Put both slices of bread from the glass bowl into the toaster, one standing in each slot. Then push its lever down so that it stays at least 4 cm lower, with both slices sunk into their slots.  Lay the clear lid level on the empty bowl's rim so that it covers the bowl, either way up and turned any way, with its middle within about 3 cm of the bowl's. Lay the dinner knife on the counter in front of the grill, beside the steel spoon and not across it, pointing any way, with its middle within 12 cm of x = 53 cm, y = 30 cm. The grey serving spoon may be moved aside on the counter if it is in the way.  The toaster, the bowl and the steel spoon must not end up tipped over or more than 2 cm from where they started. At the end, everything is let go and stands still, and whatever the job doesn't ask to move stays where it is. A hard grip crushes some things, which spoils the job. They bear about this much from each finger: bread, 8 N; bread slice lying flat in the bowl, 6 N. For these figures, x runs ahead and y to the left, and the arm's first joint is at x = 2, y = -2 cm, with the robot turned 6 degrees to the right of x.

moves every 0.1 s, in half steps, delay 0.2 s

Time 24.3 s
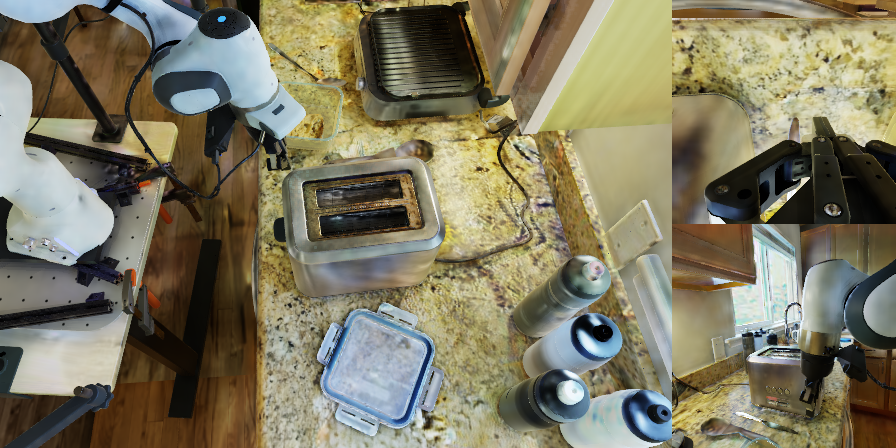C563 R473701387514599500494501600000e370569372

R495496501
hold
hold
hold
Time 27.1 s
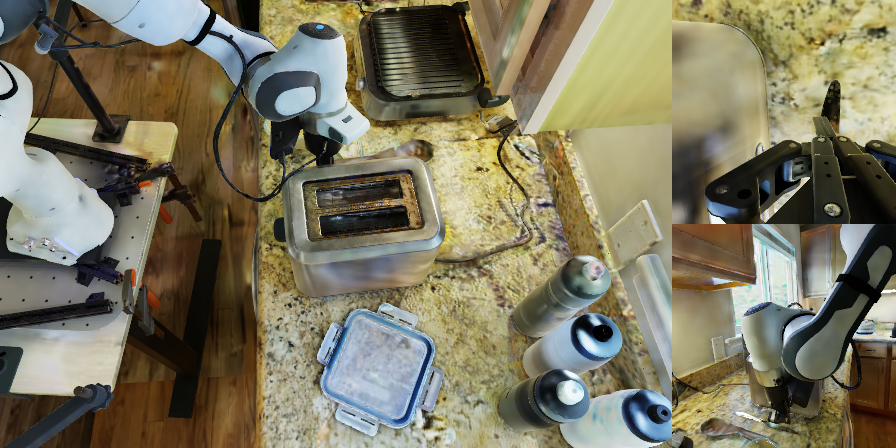C563 R495718381501596473492527596000e404581375

R504502500
hold
hold
R497496501
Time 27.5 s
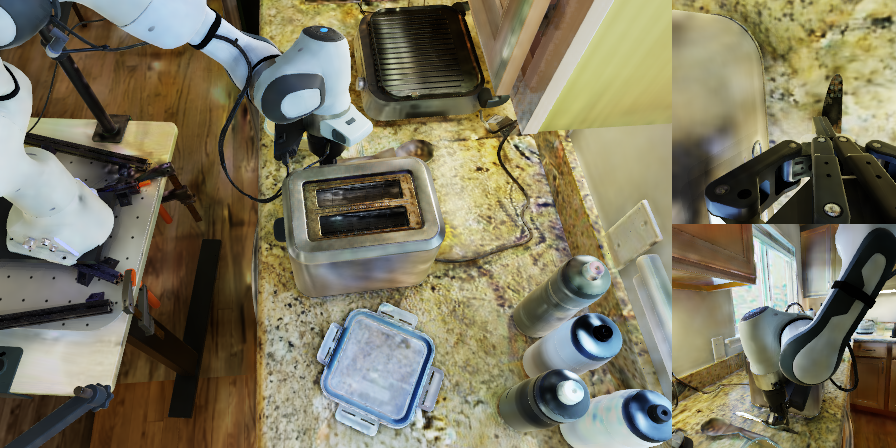C563 R496719381501596472493528596000e405582375

R497498501
R497498501
R497498501
R497498501
R497498501
R498498499
R498498499
R498498499
R498498499
R498498499
R497498498
R497498498
R496498500
R496498500
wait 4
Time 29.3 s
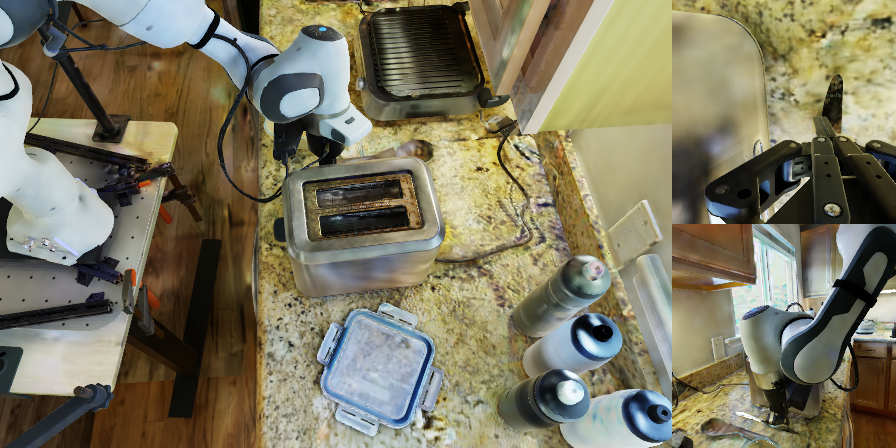C563 R495718381501596473493527596000e405582375

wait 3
R502506501
R502510501
R501514503
R501518503
R502520504
R505522503
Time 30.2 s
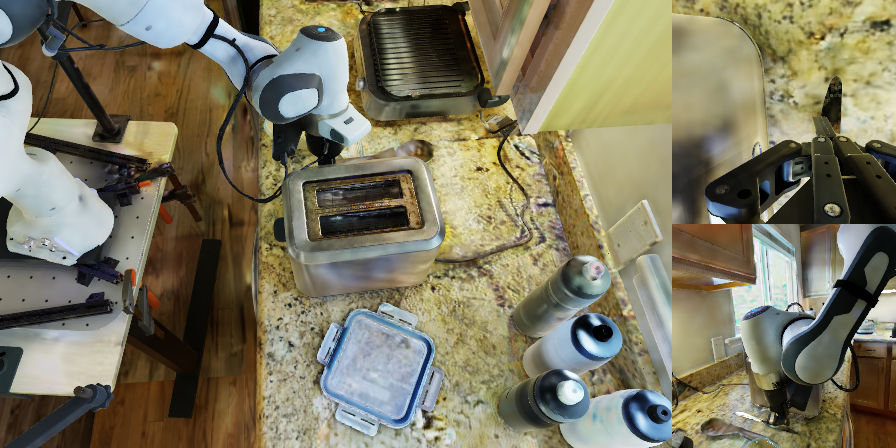C563 R495719381501596473493527596000e405582375

R505524503
R506526501
R506526501
R508526502
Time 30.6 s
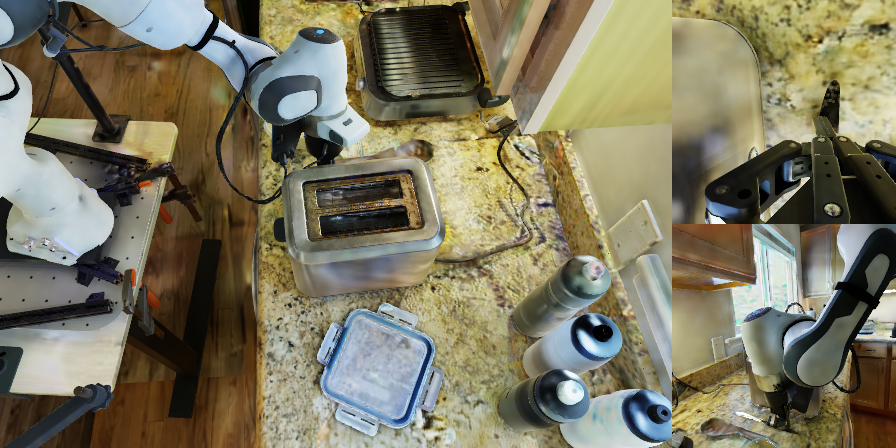C563 R495720382501596473492527596000e405582375

R508526502
R508526502
R508528502
R503530502
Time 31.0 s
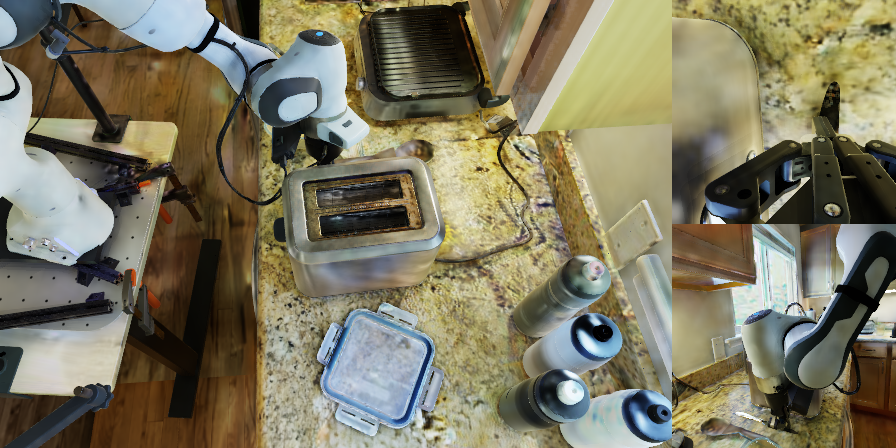C563 R495721381502596473492527596000e406582375

R498530503
R488532505
R478532506
R464532507
R449530508
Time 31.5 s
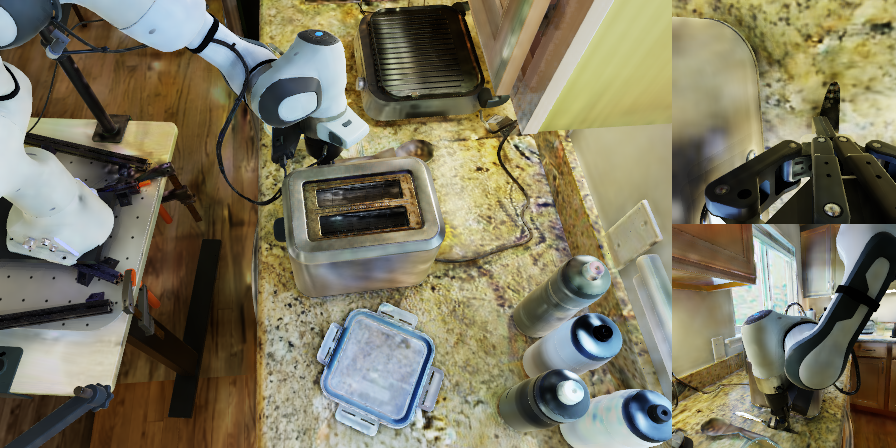C563 R495721381503596473492527596000e405582375

R437530510
R428532509
R424536507
R424534507
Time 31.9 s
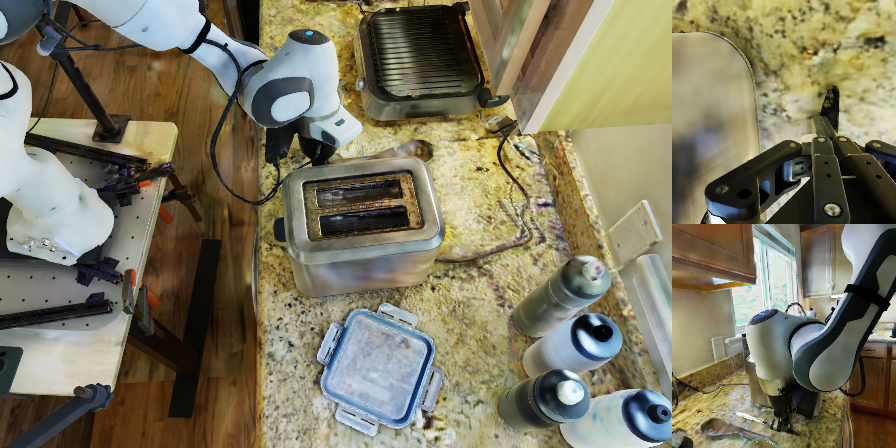C563 R490721383504596473493527596000e402580375

R425534505499502506500
R431532504499502506500
R436530503499502506500
R448530502499502506500
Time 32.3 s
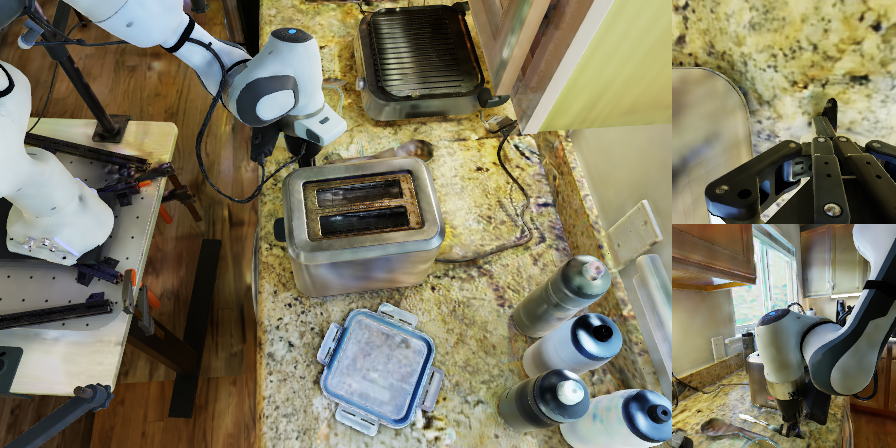C563 R484721383504596473492527596000e399578375

R455532502499502506500
R457534503499502506500
R457536503499502506500
R459534504499502506500
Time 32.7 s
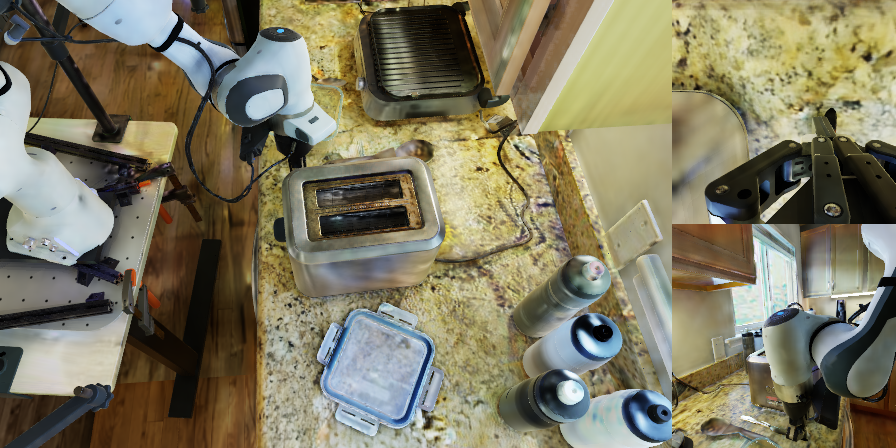C563 R480721383504596473492528596000e397577375

R460532502499502506500
R460530502500502507500
R464530502500502507500
R467530502499502506500
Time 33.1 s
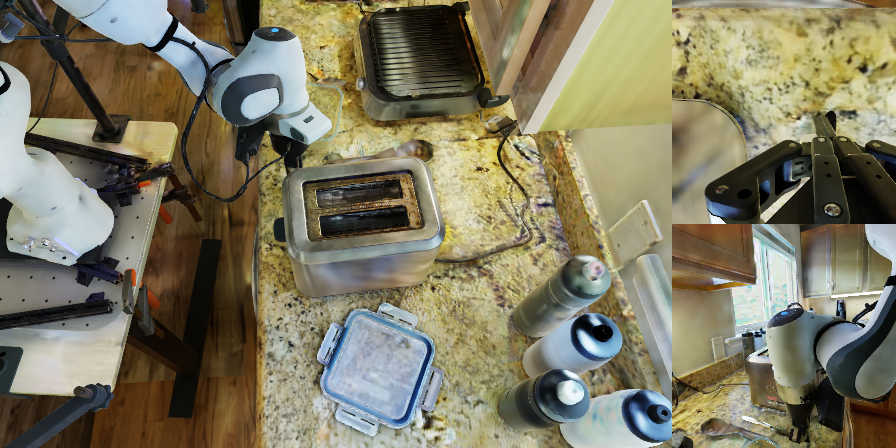C563 R478721384504596473492528596000e395576375

R471530502499502506500
R473530503499502506500
R500500500500500500500
hold
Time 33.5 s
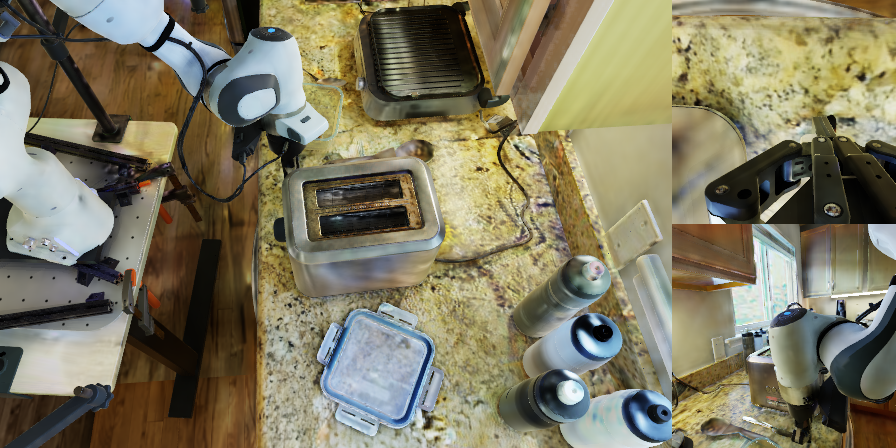C563 R477721384504596473492528596000e395576375

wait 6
R500496500
R501494503
R509488505504500500500
R514482508509500501500
R529480514520502505540
R541480517531502506540
R555486518537502508539
R558492520538500506529
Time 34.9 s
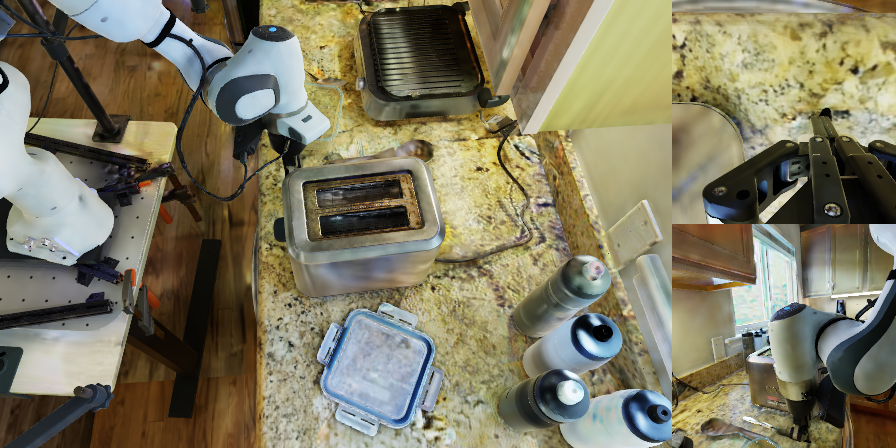C563 R479719385503598480493520598013e394576375

R551500520531500506520
R541510521525498505510
R530514520516498505500
R521514516511498504500
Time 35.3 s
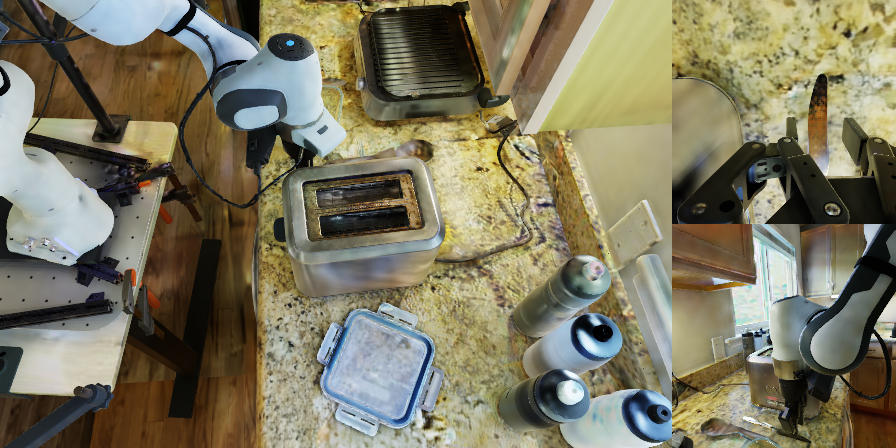C563 R485716386501600496494504600043e395576373

R516512516507498504500
R514510515505498503500
R514510512
R514510512
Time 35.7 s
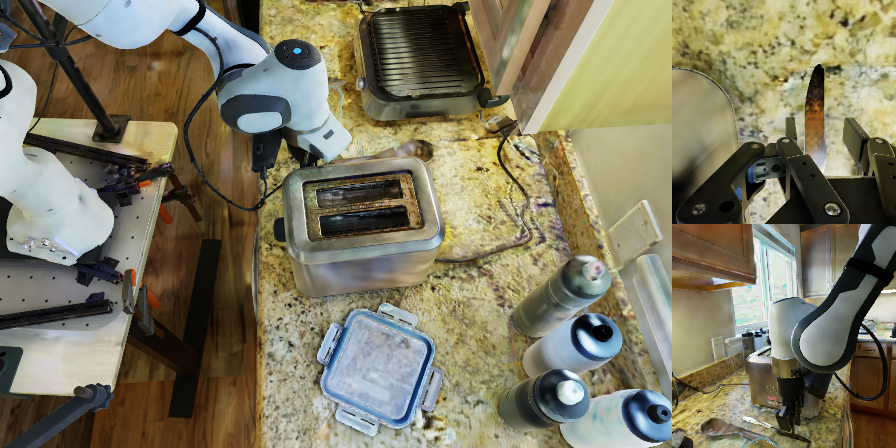C563 R486717387501600498493502600043e397577372

R511508509
R509506505
R503504502
hold
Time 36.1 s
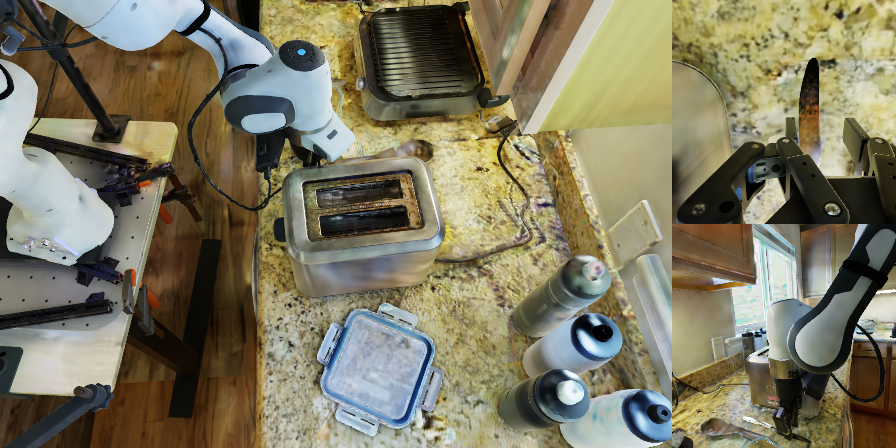C563 R488718388500600500493500600043e398578372

R496498500
R494496499
R494496499
R496496500
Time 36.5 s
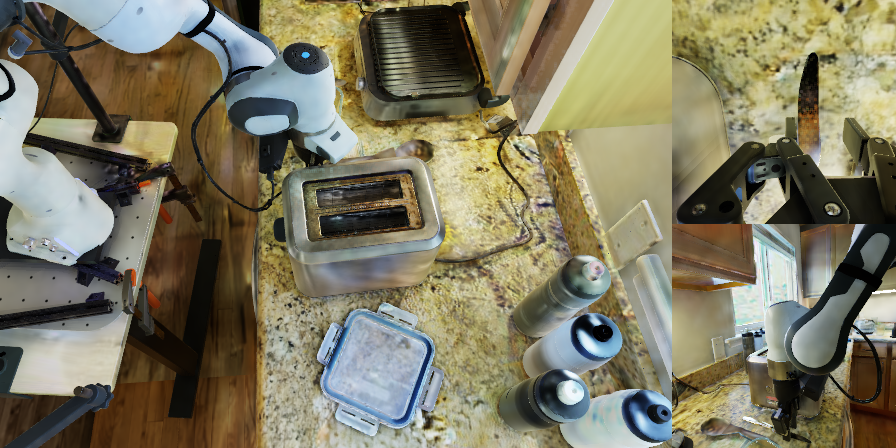C563 R488719388500600500493500600043e399578372

R497496498
R498496499
R498496499
R498496499
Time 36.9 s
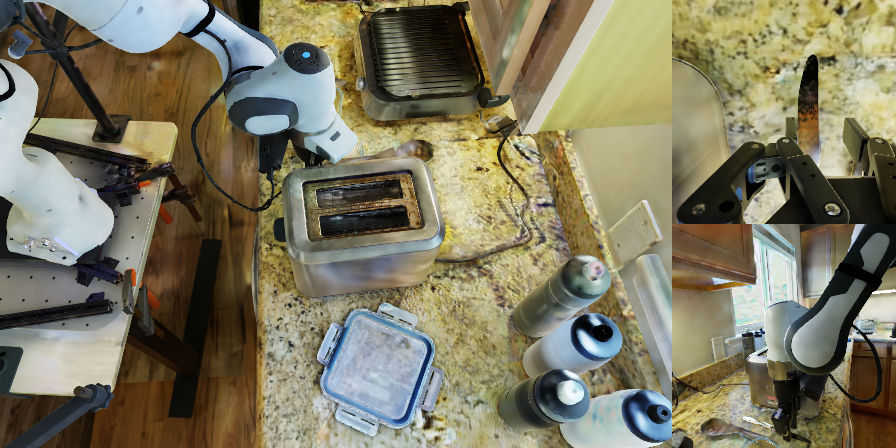C563 R488718388499600500493500600043e399578372

R498496499
R498496499
R498496499
R498496499
R498498499
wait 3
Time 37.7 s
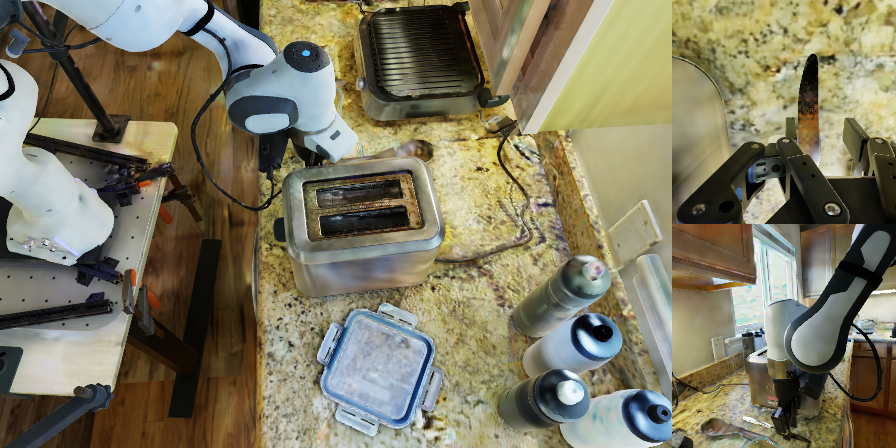C563 R488718388499600500493500600043e399578372

R496504500
R496508500
R498514499
R498520499
R500524500
R503530499
R507530500
R507532500
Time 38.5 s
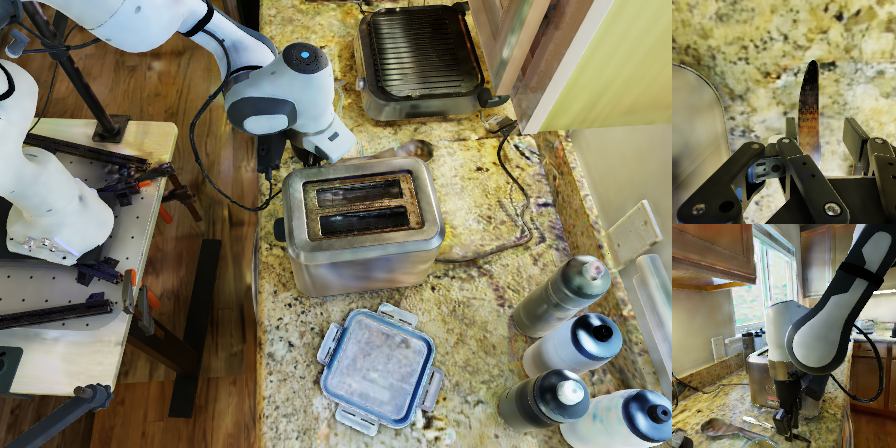C563 R487719388499600500493500600043e399578372

R507534500
R507534500
R507534500
R507534500
R507534500501502498460
R507534500501502498460
R507534500501502498461
R507534500501502498471
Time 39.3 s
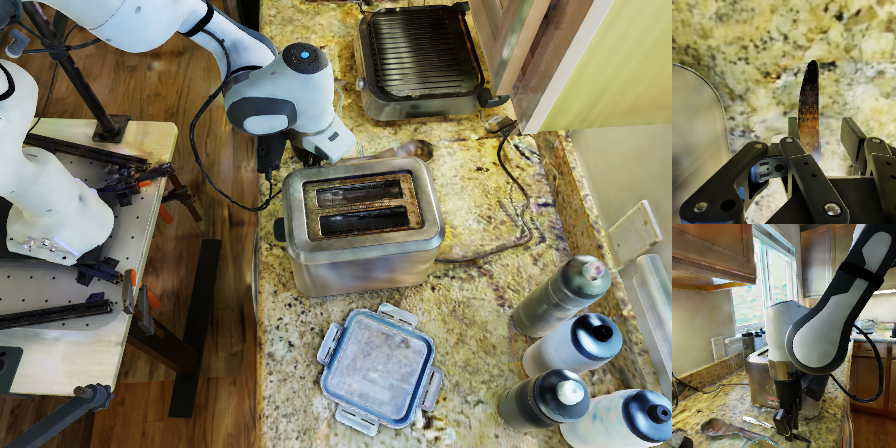C563 R487719388499600500493500600029e399578372

R507534500501502498481
R507534500501502498491
R505534499
R505534499
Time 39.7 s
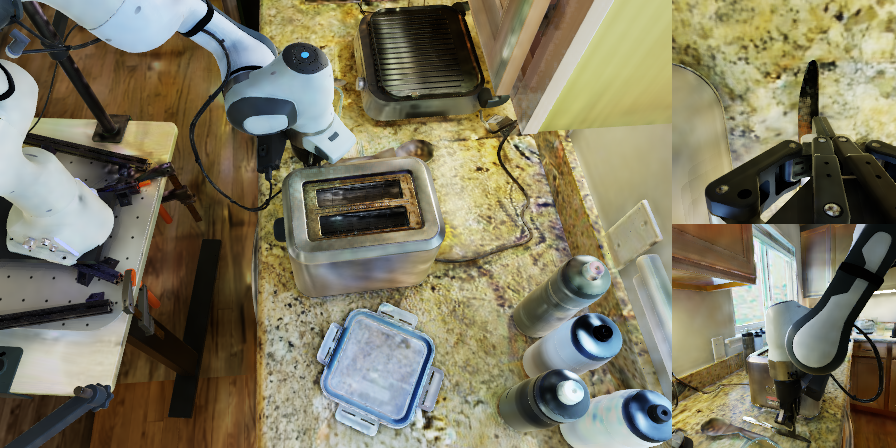C563 R487719388499600500493500600000e399578372

R505534499
R505534499
R505534499
R505534499
R505534499
R505534499
R505534499
R505534499
R505534499
R505534499
R505534499
R505534499
R505534499
R504532500
R504528500
R506520501501498498500
R505512503501496498500
R505506503501486498540
R504500505501478498540
R505498507501472498540
R505496507501468498540
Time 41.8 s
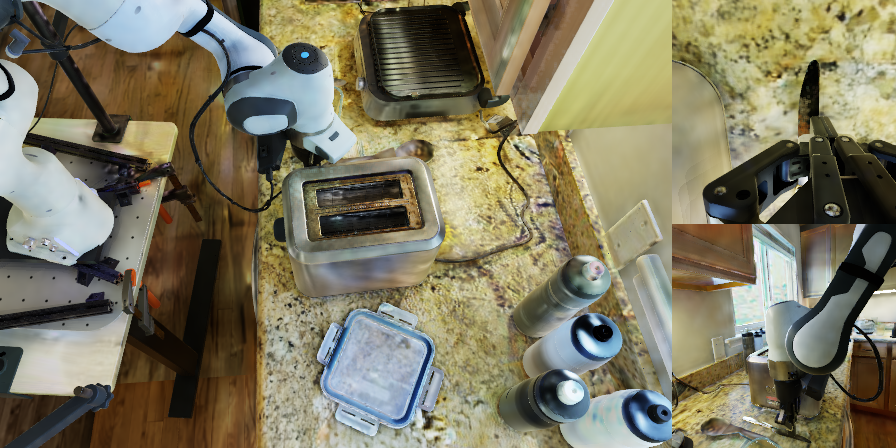C563 R487719389498600500487500599018e399578372

R510496503501472498535
R517494498500476496526
R522494494500482496516
R525494493500486496507
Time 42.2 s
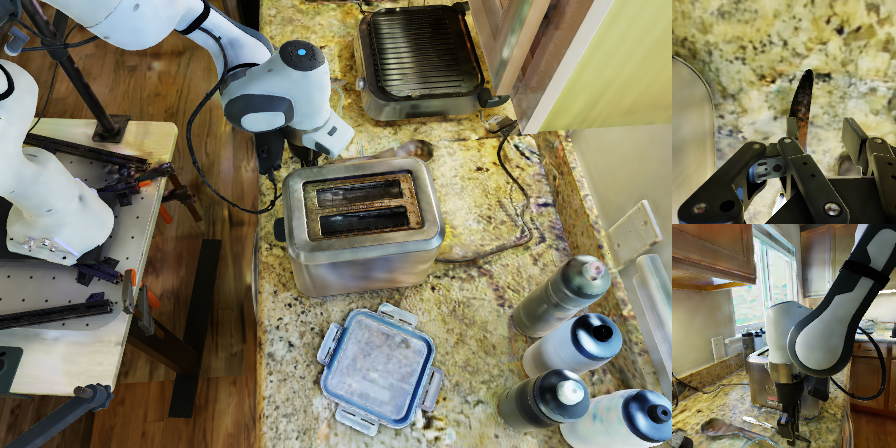C563 R484719390497600500478499597055e398578372

R527492493500488496500
R528492491500490496500
R530492492500490496500
R530492492500490496500
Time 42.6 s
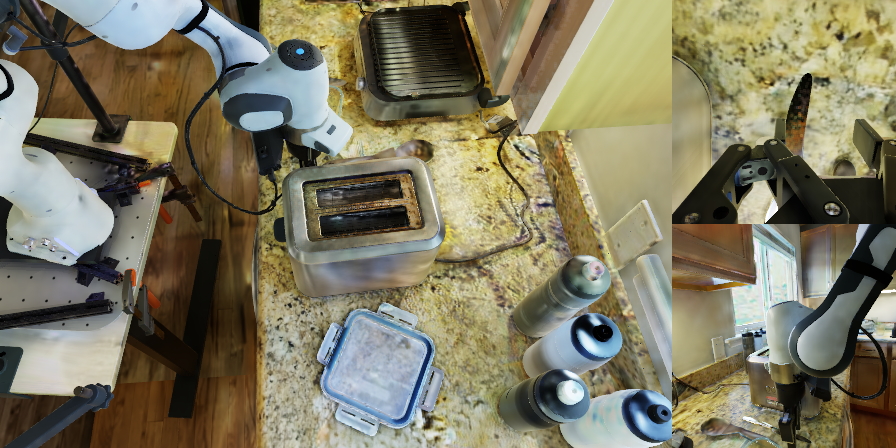C563 R484719390497600500476499597058e398577372

R530492492500490496500
R530492492500490496500
R527494493501494494506
R527494493501496494506
R524496495501500491500
R518498497502504489500
R515504497502508489500
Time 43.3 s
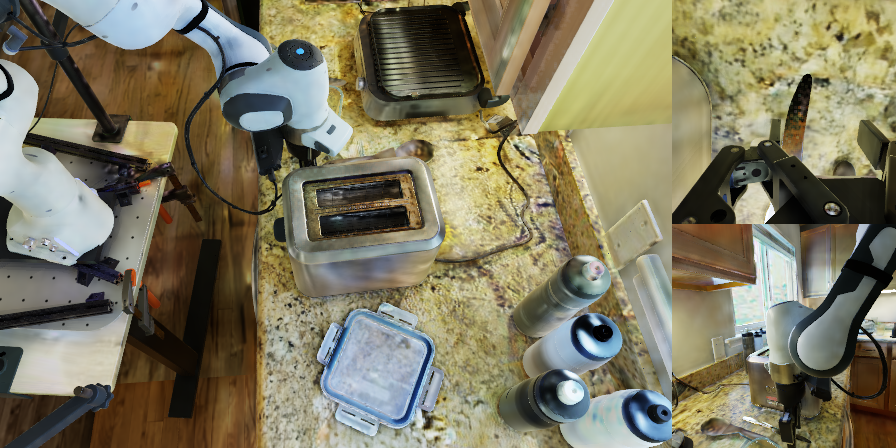C563 R484719390497600500476499597064e398577372

R510510499502512489500
R505516499501512491500
R504522500501508491500
R505526499500506493500
